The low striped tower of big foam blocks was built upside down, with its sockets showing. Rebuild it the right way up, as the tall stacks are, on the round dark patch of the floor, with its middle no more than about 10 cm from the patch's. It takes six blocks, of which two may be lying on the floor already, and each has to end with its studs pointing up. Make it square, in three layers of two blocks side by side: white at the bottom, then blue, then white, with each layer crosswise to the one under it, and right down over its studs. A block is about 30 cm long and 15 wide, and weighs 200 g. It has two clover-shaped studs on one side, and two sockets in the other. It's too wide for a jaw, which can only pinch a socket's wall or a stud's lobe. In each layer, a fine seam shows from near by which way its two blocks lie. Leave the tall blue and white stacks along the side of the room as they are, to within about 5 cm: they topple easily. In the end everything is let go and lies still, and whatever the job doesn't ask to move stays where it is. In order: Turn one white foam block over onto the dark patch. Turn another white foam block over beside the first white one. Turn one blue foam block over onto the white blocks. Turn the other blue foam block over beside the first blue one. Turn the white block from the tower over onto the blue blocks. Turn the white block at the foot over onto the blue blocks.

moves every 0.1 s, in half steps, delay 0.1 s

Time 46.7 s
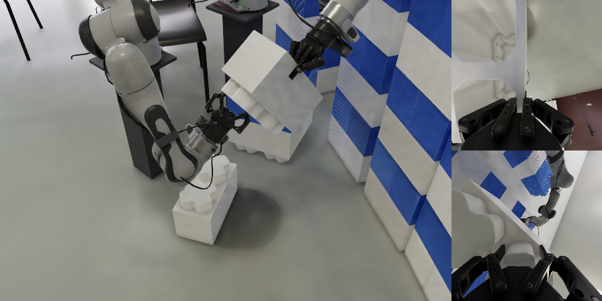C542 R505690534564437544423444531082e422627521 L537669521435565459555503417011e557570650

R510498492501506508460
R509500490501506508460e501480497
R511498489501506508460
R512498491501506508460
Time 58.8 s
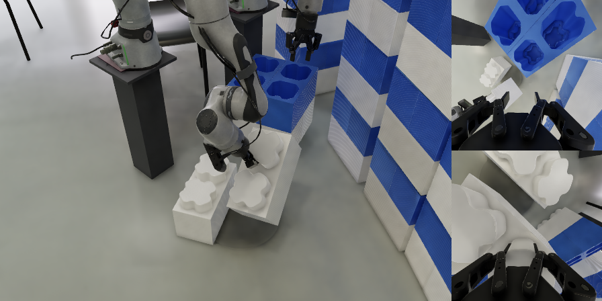C542 R512757527536583542464471589055e467594540 L560710608488595472590522537064e550549667

R482566503471490520490 L493550542512472504500e519534467
R484572504468490522490 L494556539514470503500e513540458
R484578502464490523490 L499560541516466502500
R486562497469492519490 L499552530513472501500
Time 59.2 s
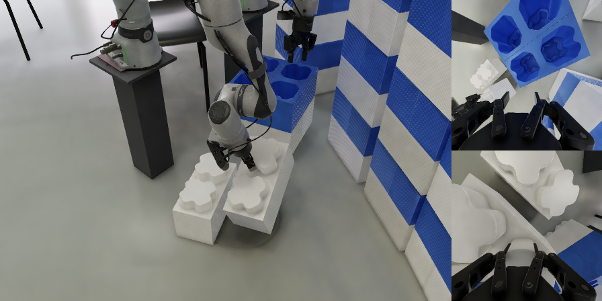C542 R510767529524592529463481591055e474600546 L559716618491597478583520552064e552553663

R484568504468492522490 L498556533515472500500
R481574506465492525490 L499562539517466500500
R473580507458492530490 L499566546521462498500
R470580512458492530490 L496568545521462498500
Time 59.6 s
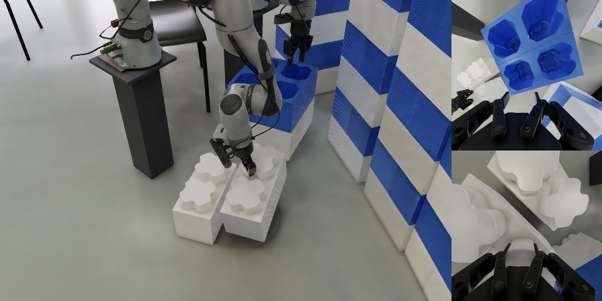C542 R507777532512598515461491591055e482608555 L559723627493599485574515566064e551558658

R474564506466494522490 L496554527516470498500
R477552496475496514490 L498550522516472498500
R478542483485500506490 L500544517514470499500
R478534472492502501490 L500540515514470499500
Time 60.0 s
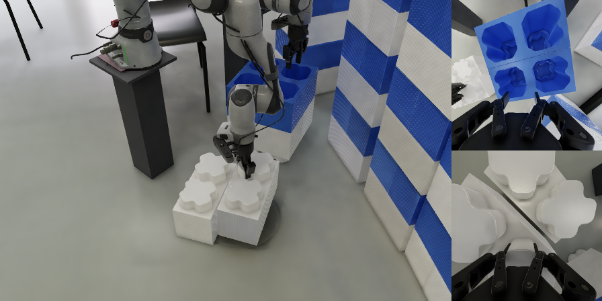C542 R504785537502600504458497591055e487616564 L558729632495599491567510574064e550562653

R482526471494502500490 L499536509513474499500
R486520475 L496532506511476500500
R491516482 L494530502511476500500
R490514487 L493528503509476501500
